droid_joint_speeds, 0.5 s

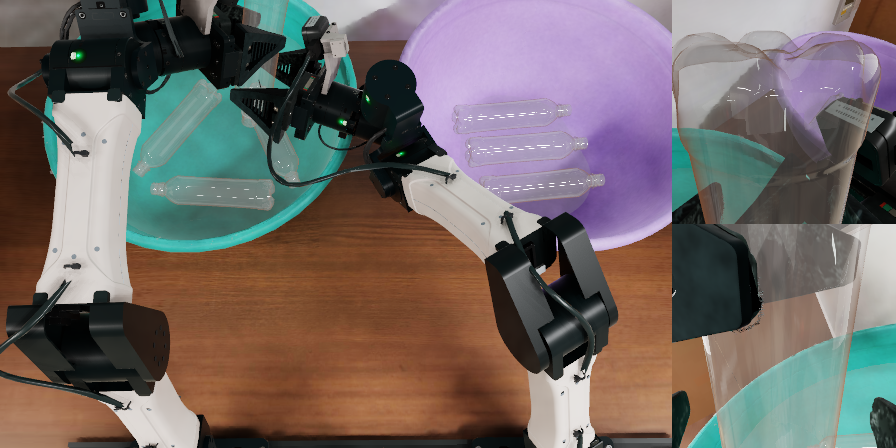R joints 29 121 87 41 -40 30, 461 145 301, 33 94 10, 87 -27 -42, 91. L joints 1 110 118 -48 49 23, 485 128 361, 51 -75 -41, -78 -61 14, 50. Camera 19 34 900, 37 1 -93, -1 -100 -2

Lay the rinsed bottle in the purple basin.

[0.00, 0.00, 0.00, 0.00, 0.01, 0.00, 0.62, 0.00, 0.00, 0.00, 0.00, 0.00, 0.00, 0.93]
